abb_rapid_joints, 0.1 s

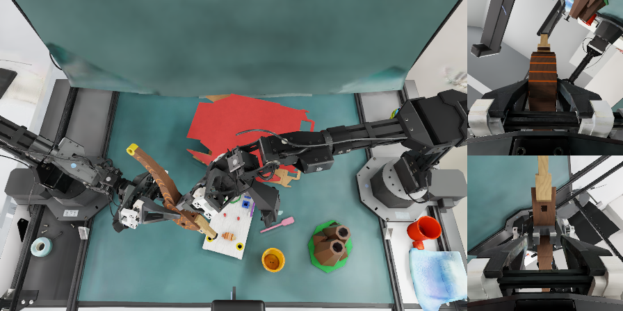R joints 11 12 -11 2 43 -143, -110 89 280, -17 70 -69, -84 26 48, 47. L joints -20 -26 66 0 -38 152, -121 129 236, -34 -94 -5, 84 -28 -47, 36. Camera -304 -1 906, 42 1 -91, 0 -100 -1
T_ROB_R: MoveAbsJ [10.9,11.8,-11.2,2.1,43.5,-142.7], vmax, fine, tool0;
T_ROB_R: g_MoveTo 47.1;
T_ROB_L: MoveAbsJ [-19.6,-25.7,66.0,0.1,-37.9,152.2], vmax, fine, tool0;
T_ROB_L: g_MoveTo 35.6;

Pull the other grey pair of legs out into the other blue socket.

T_ROB_R: MoveAbsJ [11.0,13.3,-12.1,1.8,42.9,-142.2], vmax, fine, tool0;
T_ROB_R: g_MoveTo 48.3;
T_ROB_L: g_MoveTo 0.0;
